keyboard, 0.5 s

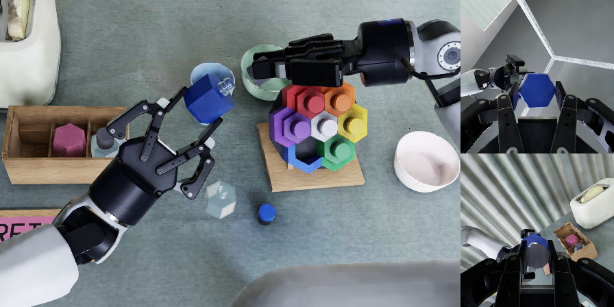R 105 503 456, -96 27 0, 14 51 85, 28. L 33 560 428, 60 -51 61, -80 -47 39, 54. Camera 845, 11 83 54, 99 -13 0

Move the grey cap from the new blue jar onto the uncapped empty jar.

R> d49 f46 s2 i6 q1 l9 x28 L> x41
